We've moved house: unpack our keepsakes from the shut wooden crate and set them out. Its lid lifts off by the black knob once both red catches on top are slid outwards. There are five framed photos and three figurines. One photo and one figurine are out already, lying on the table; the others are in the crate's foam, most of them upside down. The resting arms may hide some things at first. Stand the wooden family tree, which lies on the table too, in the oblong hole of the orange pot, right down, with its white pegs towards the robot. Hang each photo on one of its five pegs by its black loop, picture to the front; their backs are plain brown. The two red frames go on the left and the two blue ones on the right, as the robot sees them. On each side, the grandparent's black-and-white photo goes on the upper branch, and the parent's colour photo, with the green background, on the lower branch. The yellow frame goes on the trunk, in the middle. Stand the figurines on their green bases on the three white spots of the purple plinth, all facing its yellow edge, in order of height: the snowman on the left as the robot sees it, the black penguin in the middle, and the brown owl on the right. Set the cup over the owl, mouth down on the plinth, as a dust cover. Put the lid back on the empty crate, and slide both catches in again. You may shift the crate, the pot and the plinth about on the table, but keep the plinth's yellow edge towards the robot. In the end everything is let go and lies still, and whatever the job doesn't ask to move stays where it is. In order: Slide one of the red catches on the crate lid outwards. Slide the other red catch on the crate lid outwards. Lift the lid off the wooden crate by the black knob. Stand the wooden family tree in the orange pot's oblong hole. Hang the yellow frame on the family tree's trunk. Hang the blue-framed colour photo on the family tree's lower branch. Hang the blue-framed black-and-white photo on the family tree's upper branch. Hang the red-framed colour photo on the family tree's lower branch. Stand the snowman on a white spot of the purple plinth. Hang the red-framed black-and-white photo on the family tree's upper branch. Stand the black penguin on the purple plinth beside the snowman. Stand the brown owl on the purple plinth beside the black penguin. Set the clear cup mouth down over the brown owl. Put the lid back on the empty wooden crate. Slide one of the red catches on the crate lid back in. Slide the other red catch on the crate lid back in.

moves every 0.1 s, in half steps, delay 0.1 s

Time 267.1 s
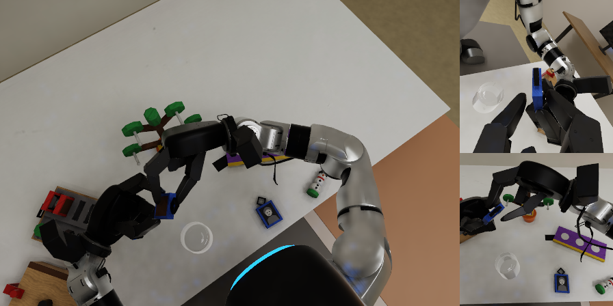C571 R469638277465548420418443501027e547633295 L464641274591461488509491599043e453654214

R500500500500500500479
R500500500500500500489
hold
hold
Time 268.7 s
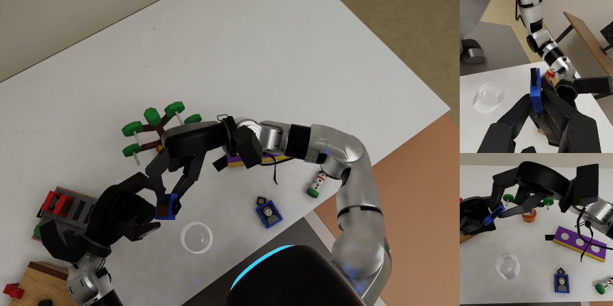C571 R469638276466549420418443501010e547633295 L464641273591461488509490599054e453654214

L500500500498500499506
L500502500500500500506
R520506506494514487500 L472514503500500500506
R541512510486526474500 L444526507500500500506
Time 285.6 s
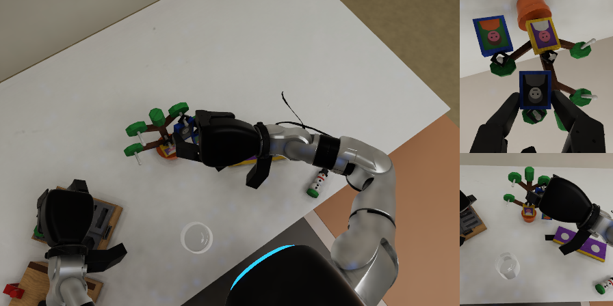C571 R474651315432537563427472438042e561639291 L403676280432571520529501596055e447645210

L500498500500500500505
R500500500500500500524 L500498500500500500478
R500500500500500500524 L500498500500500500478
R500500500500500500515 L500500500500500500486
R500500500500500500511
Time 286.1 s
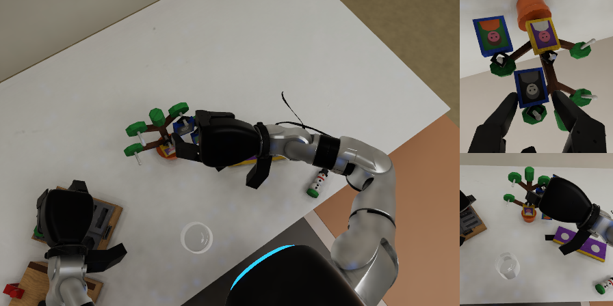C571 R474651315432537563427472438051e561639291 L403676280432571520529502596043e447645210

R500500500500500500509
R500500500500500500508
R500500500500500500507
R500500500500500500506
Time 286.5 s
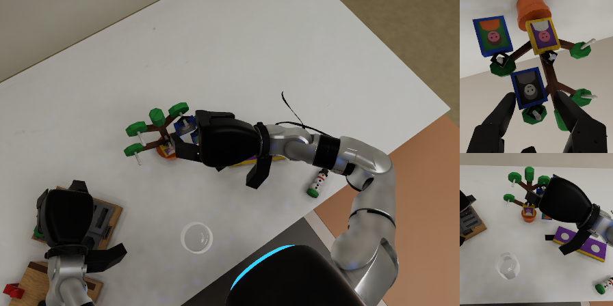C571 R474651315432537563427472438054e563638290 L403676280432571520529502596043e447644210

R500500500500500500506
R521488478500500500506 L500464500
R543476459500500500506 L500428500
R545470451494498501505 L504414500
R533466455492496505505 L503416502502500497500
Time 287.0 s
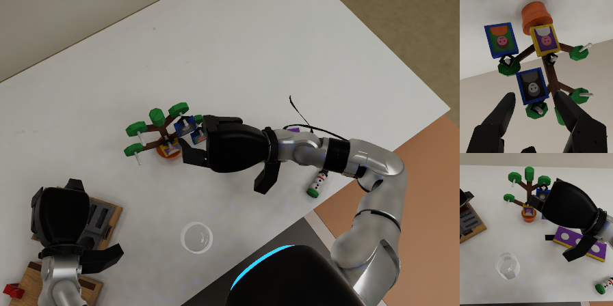C571 R480649310432538563427472438054e567636289 L403667279431570518529503596043e445641209

R521474459475488506506 L514438500501504484500
R517480459463482505506 L520454494499506476500
R514484452446474506505 L534460484496508455500
R515486443436470507505 L544460478492510438500
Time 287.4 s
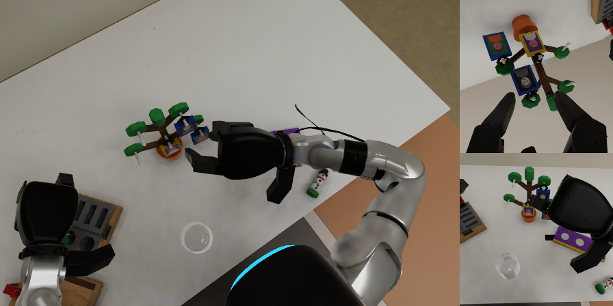C571 R483644302425546547434458438054e571632288 L406658278442579519532501595043e443635209

R516486444430468505505 L559458478492512426500
R517484447430468505505 L568466479491514421500
R517484447429468507505 L577472483491514421500
R518486445427468506505 L582478486489516420500
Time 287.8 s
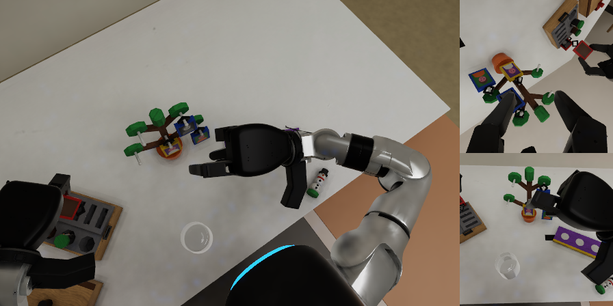C571 R485641291417555505450428451054e572631288 L419650275488598515536490593043e442630213

R516488449432468507505 L588484492489516420500
R516486453437470505505 L590482496492516419500
R506496464453480503505 L595484499491514421500
R497502475468488501505 L600486502489514420500
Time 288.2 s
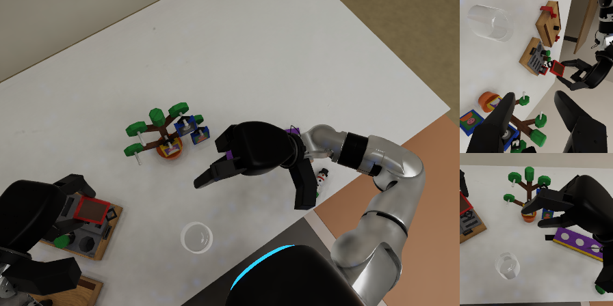C571 R487638283416548474460413471054e569634288 L434647274535593508536478591043e442632215

R479516482484494499505 L607492506488516421500
R466528483490498496505 L611494509489516420500
R475524491495500497505 L616500512488516421500
R489518498500502496505 L620502517490514423500
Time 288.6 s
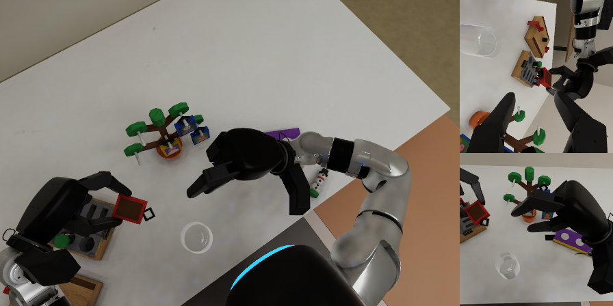C571 R482640280416545469461411475054e567637289 L451647275570571498532470590043e444638214

R499512502500502496505 L607502518491512433500
R500508500499500497505 L594504517491510442500
R501506498499500497505 L555500511495506466500
R501506498499500497505 L523500505498502485500
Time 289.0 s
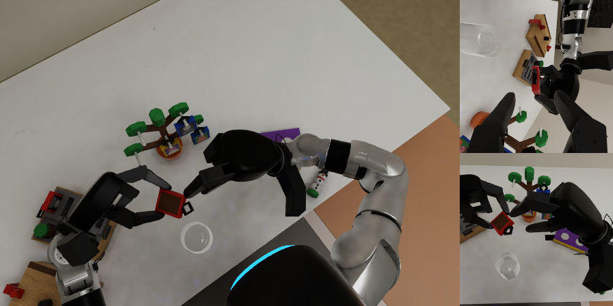C571 R482641281416546470460412475054e566638289 L467648278590542490526464590043e447644214

R500506500499500497505 L505498503
R502504501498500499505
R502502501500500500505
R502502501500500500505
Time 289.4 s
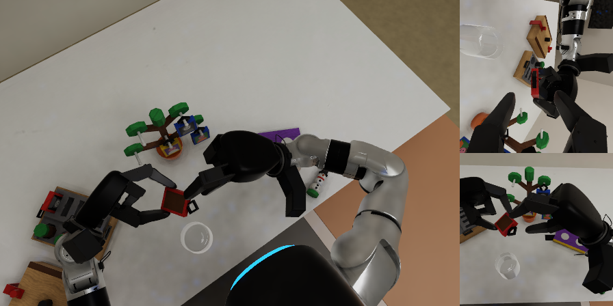C571 R482642280417547470460412475054e566638289 L467648278591541491525464590043e447645214

R501500503500500500505
R501500503500500500505
R500500500500500500505
R500498500500500500505
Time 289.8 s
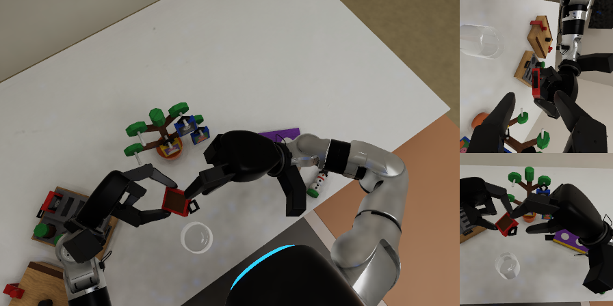C571 R482642281417547470459412475054e566638289 L467648278591541491525464590043e447645215

R500498500500500500505
R500498500500500500470
R500498500500500500470
R500500500500500500480
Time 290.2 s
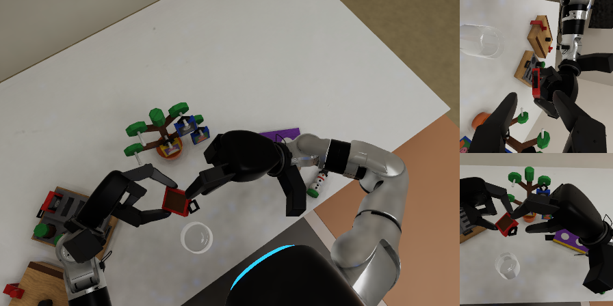C571 R482642281417547470459412475034e566638289 L467648278591541491525464590043e447645215

R498500499500500500495
R498500499
hold
hold
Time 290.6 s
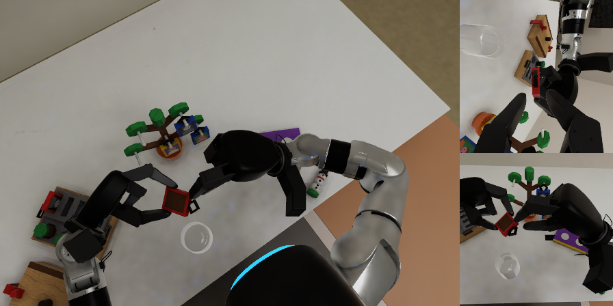C571 R482642281417547470459412475027e566638289 L468648278591541491525464590043e447645215

hold
R492506497501496503500
R484512495501494503500
R488514497
R489514498
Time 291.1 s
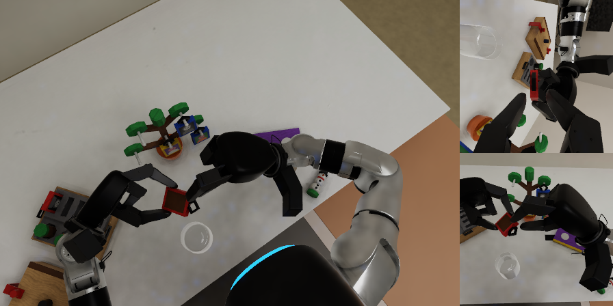C571 R480643280417546468461412474027e564640289 L468648278591541491525464590043e447645215

R489510498
R487510499
R487512499
R485512498
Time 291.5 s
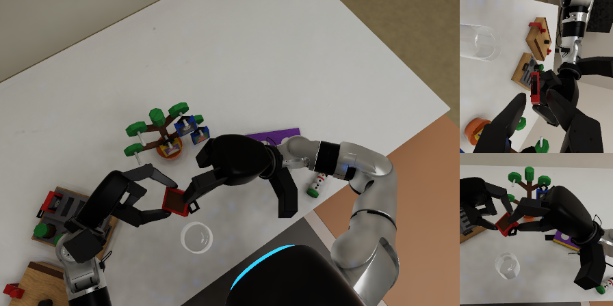C571 R478644279417546467461411474027e562641290 L468648278591541491525464590043e447645215

R485512498
R491508499
R496506502
R499504502
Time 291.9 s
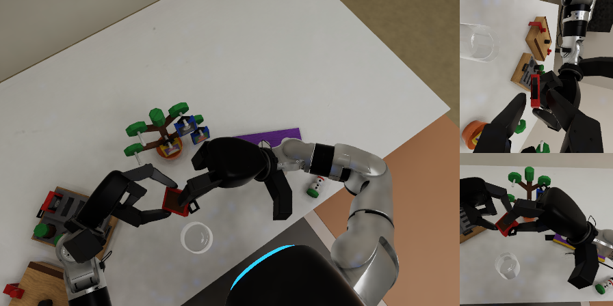C571 R477645278417546468461412474027e560642290 L468648278591541491525464590043e447645215

R499504502
hold
hold
hold
R500500500500498500479
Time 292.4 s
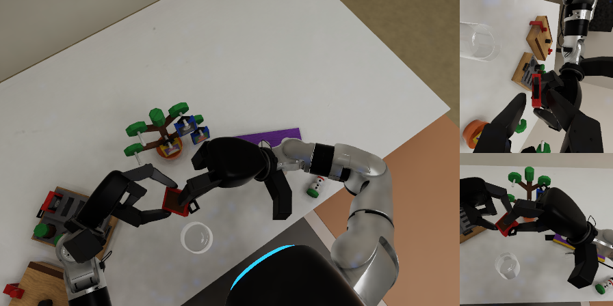C571 R476645279417546468461412474027e560642290 L468648278591541491525464590043e447645215

R500500500500498500479
R500500500499498502489
hold
hold
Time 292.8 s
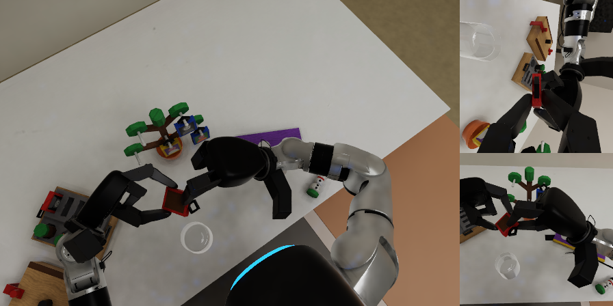C571 R476646279417546467461412473010e560642290 L468648278591540491525464590043e447646214

hold
hold
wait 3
L500500500502500501524
L500500500502500501524
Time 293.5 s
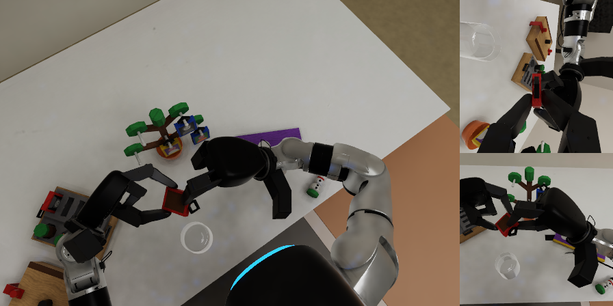C571 R476646279417546467462412474010e560642290 L468648278591540491525464590044e447646215

L500500500500500500516
L498500499500500500512
L498500499500500500509
L498500499500500500508
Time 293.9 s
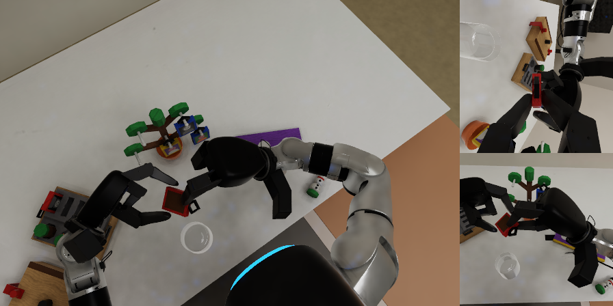C571 R476646279417546467462412474010e560643290 L468648278591541491525464590053e447645215

L498500499500500500507
L498500499500500500506
L500500500500500500506
R504470486490508508500 L470488502500500500506
R510442473479516515500 L442474506500500500506
R513426475471520520500 L438468508503496502506
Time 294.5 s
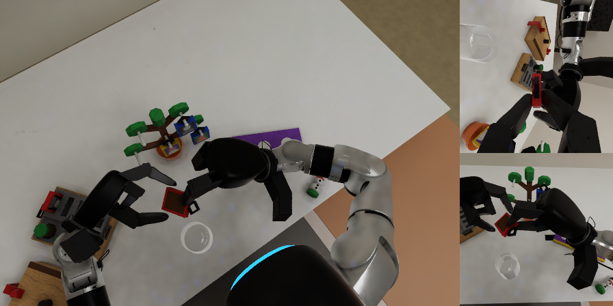C571 R477642276415541468464409480010e562643288 L463646278591541490526464589054e447644216

R512426489473522521500 L450472504505494503506
R512438510471526520500 L469466500514484509506
R516448524468530520500 L477452499524474515505
R520464551462536519500 L493442503536464525505
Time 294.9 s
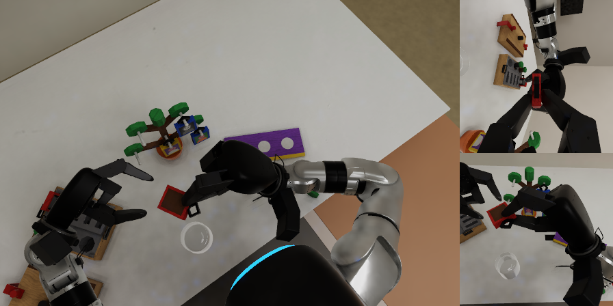C571 R479632277406525476473404503010e567645284 L456641278589545502519459589054e446641215

R524474570459540519500 L505438510543458530506
R530498598456544517500 L519444519547454534506
R537520618454546513500 L529446528549452536505
R533536613460542510500 L540458537550450537505
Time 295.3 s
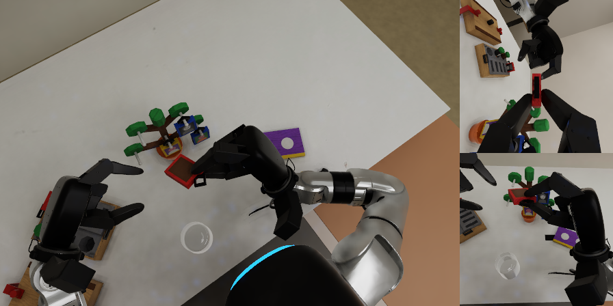C571 R485632296401510500491408539010e570649280 L459632282571556542503437578055e446641205

R528540598470534507500e500526478 L549466543552448538506
R517526556483520504500 L558482551549448538506
R509510523494508501500 L568498557546448536505
L557512553534460529505
